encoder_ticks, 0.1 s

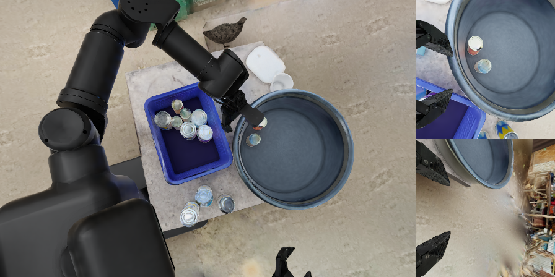R joints 7 -8 -19 -116 12 46 41, 482 -348 205, 78 19 -59, 25 -97 1, 95. L joints 103 119 81 -109 59 50 -15, 415 211 175, 15 -30 -94, -89 -46 1, 73. Camera 239 81 1113, 4 11 -99, 95 -30 1
2129,1960,1833,733,2181,2577,2514,95,3220,3403,2971,802,2716,2614,1882,73

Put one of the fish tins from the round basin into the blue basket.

2129,1960,1833,733,2181,2577,2514,95,3210,3461,2975,889,2702,2604,1846,72
